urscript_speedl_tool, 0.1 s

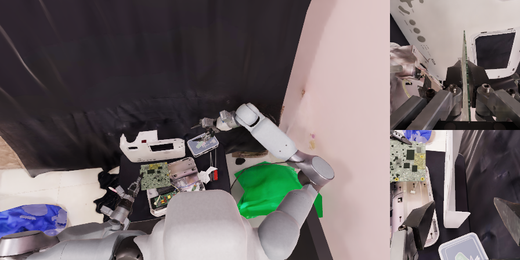R -22 950 515, -82 58 -1, -12 -16 98, 69. L -286 1075 346, 34 12 93, 16 -98 7, 7. Camera 1212, -1 87 49, 100 1 0

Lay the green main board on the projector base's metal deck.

speedl(in_tool([-0.252, 0.044, -0.099, -0.58, -0.04, -0.95]), a=5) # right
rq_move(49) # right
speedl(in_tool([-0.222, 0.069, 0.102, 0.13, 0.23, 0.20]), a=5) # left
rq_move(255) # left
